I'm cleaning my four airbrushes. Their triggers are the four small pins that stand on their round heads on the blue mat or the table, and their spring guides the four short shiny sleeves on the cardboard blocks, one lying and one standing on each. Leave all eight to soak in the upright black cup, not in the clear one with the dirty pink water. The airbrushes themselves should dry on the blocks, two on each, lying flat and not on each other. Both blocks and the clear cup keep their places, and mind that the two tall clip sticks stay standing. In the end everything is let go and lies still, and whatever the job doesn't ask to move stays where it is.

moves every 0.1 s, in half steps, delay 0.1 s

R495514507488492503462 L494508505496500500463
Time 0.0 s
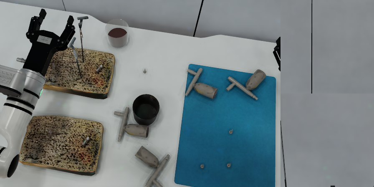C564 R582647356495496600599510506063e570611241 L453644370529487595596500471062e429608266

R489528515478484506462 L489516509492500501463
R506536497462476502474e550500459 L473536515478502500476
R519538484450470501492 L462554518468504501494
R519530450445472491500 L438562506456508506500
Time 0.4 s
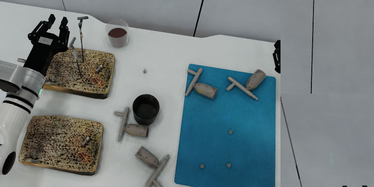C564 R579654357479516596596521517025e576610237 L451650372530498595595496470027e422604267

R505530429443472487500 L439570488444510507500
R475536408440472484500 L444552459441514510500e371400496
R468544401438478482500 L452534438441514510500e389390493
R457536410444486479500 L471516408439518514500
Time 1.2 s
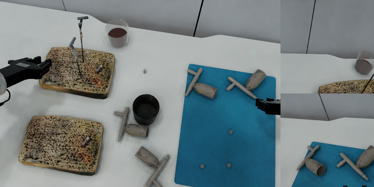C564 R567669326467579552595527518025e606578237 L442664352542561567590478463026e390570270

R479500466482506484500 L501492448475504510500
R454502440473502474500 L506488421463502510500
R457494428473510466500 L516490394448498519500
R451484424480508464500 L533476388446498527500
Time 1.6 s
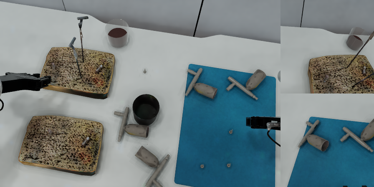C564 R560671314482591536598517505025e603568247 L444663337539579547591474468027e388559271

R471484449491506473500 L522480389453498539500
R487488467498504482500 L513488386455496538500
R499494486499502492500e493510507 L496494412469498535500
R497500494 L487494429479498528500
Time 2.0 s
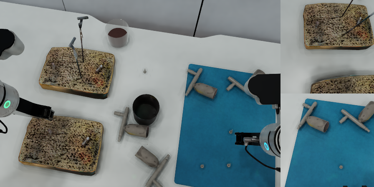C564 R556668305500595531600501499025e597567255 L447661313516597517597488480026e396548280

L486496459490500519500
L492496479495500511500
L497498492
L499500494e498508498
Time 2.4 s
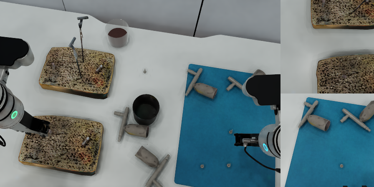C564 R555668305500595531600500499025e597567255 L445660306504599510598498482026e401546284

L500502496e496510498
L500504496
L500502498
hold
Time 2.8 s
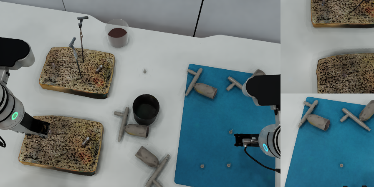C564 R555668305500595531600500499025e597568255 L445660305504599510598498482026e401547284

hold
R499520510 L499520508
R500538522 L500542516
R497554532 L502558520
R494560539 L504566526
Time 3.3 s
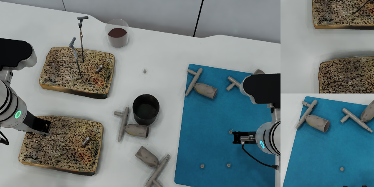C564 R556673308500595531600500499025e595571256 L444665308503599510598499482026e402551285

R490564537 L504570524
R485564534e461558508 L506570518
R486552523e468550503 L507558507e508560495
R489544513 L506546501e503552492
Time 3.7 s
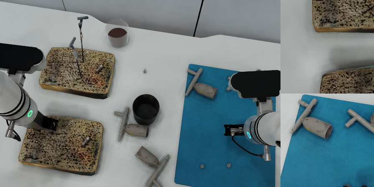C564 R555685315500595531600500499025e589580258 L445678314503599510598499481026e405561287

R493522507500500500476 L501526494498500500473
R496506500502500500476 L499508494500500500473
R498500500502500500488 L500500500500500500486
L500500500500500500494
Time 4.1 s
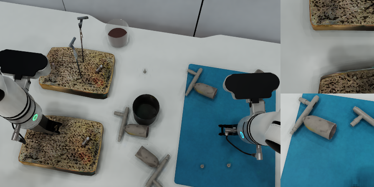C564 R553689317500595531600500499002e586584258 L445683314504599510598498481007e405567286

L500498500500500500494
L500498500500500500494
hold
hold
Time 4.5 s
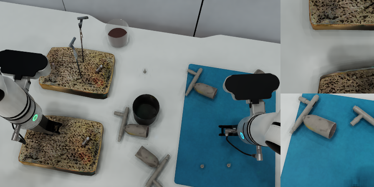C564 R553689317500595531600500499002e586584258 L445682313504599510598498481007e406567286

hold
L512480501
L524462502
L562440514500502502494
L588430522
L625440530502504502494
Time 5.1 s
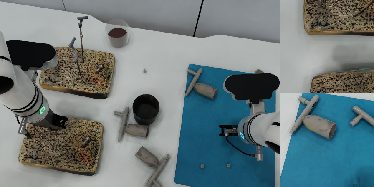C564 R554689317500595531600500499002e586584258 L453674315502600509598500482007e411563289

L628460532
L640480531
L640494531502502500494
L635518523504502498494
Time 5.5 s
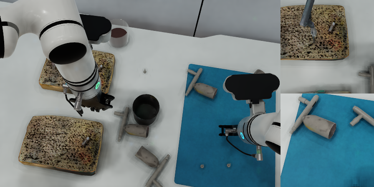C564 R554689317500595531600500499002e586584258 L477666323501599511598501483007e431563296

L628538520506504495494
L593560511504502498494
L566570502504502498494
L536560495
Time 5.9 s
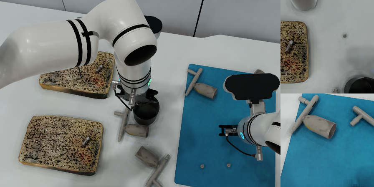C564 R554689317500595531600500499002e586584258 L498674329503599515598500482007e453570294

L520544494
L508522497
L506508495
L504502498
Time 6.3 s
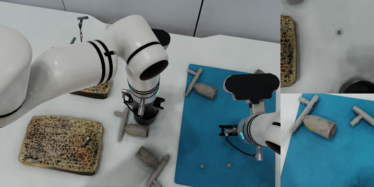C564 R554689317500595531600500499002e586584258 L501681328503599515598500482007e459576290

hold
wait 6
L500500500500500500514
L500498500500500500512
L496476500502500500509
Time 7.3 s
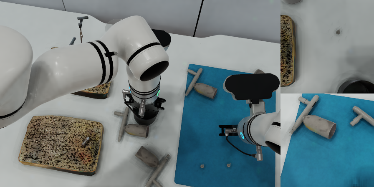C564 R554689317500595531600500499002e586584258 L502682328503599515598500482012e459575291

L490454501
R494480501 L461438516504502504500
R488462501498498498499 L440434522505502508500
R457438512496498498499 L401446534507500509509
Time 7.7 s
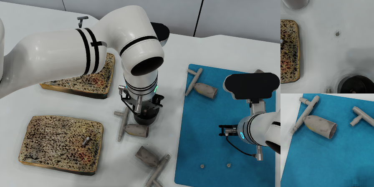C564 R553687316500595531600500499002e586582259 L499673327503599516598501480017e452570294

R432422521494498499499 L373460540507500507509
R395428534496494498499 L352478546507498505505
R379448538496494496499 L352490548506498501500
R363468537496494498499e375504542 L354502548506496497500
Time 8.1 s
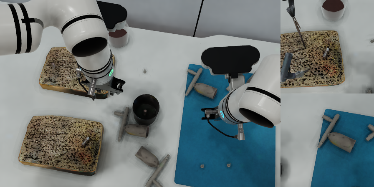C564 R539674321502596527600498500002e576576267 L476666334500598520597505478025e433563296

R359480536496494500499e364508529 L356508550506494495500
R368504523498494500499 L368512551505492493500
R375518516500492502499 L383516553505492491500
R404540503498492502499 L418516542503494494500
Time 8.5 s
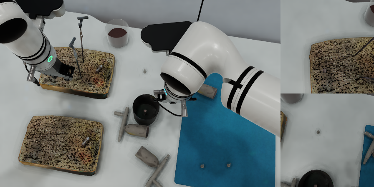C564 R514671329502596527600497504002e551577273 L450668345503597524598502479025e415562292

R431552493498494500499 L449514529502494498500
R462550484 L483506514e500500500
R474542482 L498502502
R489524489
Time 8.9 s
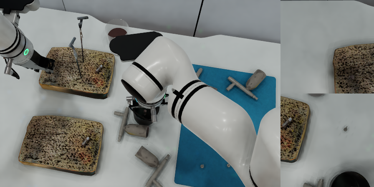C564 R502679329501596527600497507002e534580269 L441670349504597525598500481025e411564290

R493510495 L500496504
R496502498
hold
R498502496
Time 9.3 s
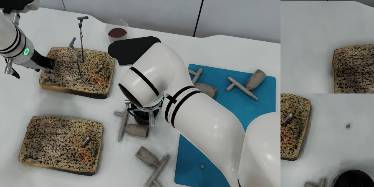C564 R502681329501596527600497507002e532582268 L441670350505597525598500481025e411564290

R498502496
hold
hold
hold
R500500498500500500517 L502510520498500498500
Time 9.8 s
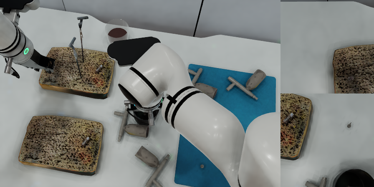C564 R501681328501596526600497507002e532582268 L441670350505597526598500481025e412564290

R500498498500500500517 L504522540498498496500
R504476496498498498513 L514540537
R507456491494496499500 L520554524
R520446476490494499500 L521554512498500500500
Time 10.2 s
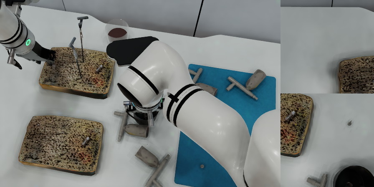C564 R501679327501597524600497508018e535580269 L440675358505597526598500482025e419570292

R534446461486494499500 L520550502500500500500
R568462431484494498506 L518530498500502500474
R592478411484494498506 L508510497500500500474
R609500399488494497500 L506500499500500500486
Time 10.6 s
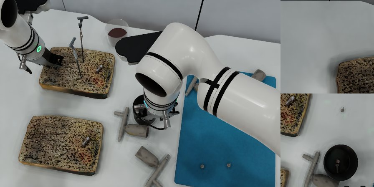C564 R509670315500599514599498514021e550576272 L442682359505597525598500482010e428577292

R609512401494498501500e638500473 L500500500500500500494
R601524404e627506460 L498502500500500500494
R594528411502498502500 L498502500500500500494
R566526433
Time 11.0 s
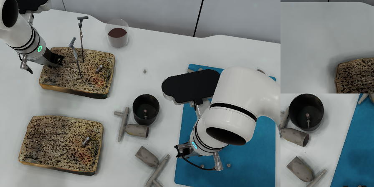C564 R528673296499599511599499516023e575577268 L443682359505597526598500482006e428577292

R546522451498500502500
R518510480
R509504491
hold
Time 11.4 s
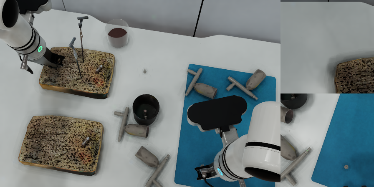C564 R536676288498599510599500516023e585579262 L443682359505597526598500482006e428577292

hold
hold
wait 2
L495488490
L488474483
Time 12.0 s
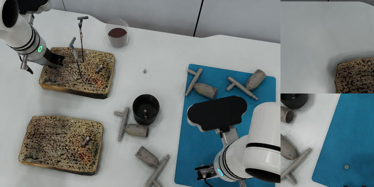C564 R536676288498599510599500517023e585579262 L443682358505597525598499482006e427576292

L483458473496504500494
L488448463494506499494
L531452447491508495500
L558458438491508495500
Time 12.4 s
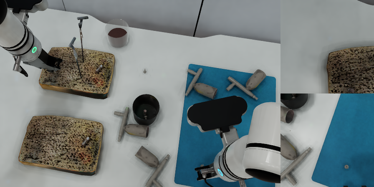C564 R536676288498599510599500516023e585579262 L445674351508597521598496479000e417569291

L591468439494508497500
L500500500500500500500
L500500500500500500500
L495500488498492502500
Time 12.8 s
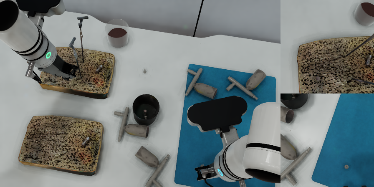C564 R536676288498599510599500516023e585579262 L453671344511598518597493477000e416565292

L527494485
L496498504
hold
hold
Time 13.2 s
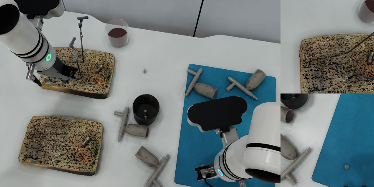C564 R536676288498599510599500516023e585579262 L455670342511598517597493478000e415565292

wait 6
R501518510500498500500 L481508510500500500526
R500536518500494502500 L462518520500500502526
R494552525500498500500 L451530533502494504519
R489556527500504500500 L456534540502494504500
R486546521 L472536541507496505500
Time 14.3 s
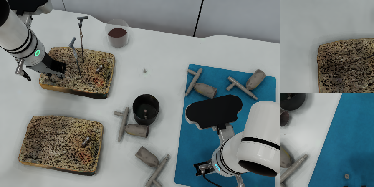C564 R536684292498599511598500518023e583582262 L446674349508598520598496479025e417568292

R487534515 L489538533508496503500
R493518507498500500477 L508536525506498501500
R494504501498500500477 L510532519504498502500
R496498500500500500488 L517518508502500500475
